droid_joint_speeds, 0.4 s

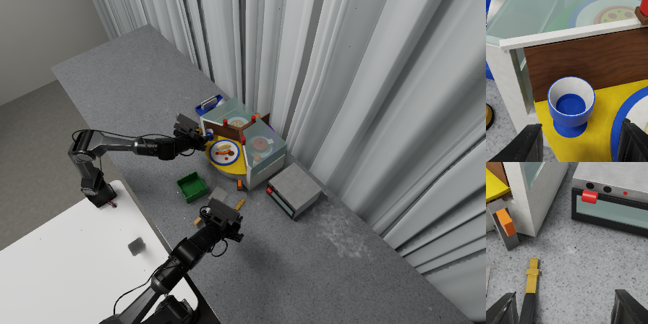R joints 6 60 -61 10 42 -8, 307 -229 207, 77 24 -59, 30 -96 -1, 49. L joints -42 105 -93 52 59 -79, 427 119 169, 80 20 -57, 27 -96 3, 44. Camera 111 -516 1065, 34 41 -84, 77 -64 0

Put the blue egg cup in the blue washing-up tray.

[0.00, 0.00, 0.00, 0.00, 0.00, 0.00, 0.50, 0.00, -0.01, 0.00, -0.01, -0.02, 0.02, 0.54]
